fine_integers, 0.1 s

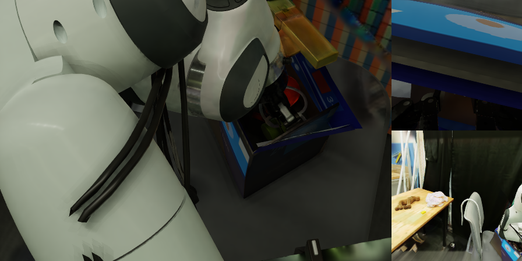R 467 -169 -235, -9 -28 -96, 91 38 -19, 38. Camera 0 23 810, 40 -5 -91, -14 -99 -1
46685,-16876,-23467,16582,25419,-4346,3816

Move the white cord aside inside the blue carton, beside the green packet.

46820,-16954,-23447,16581,25391,-4331,3788
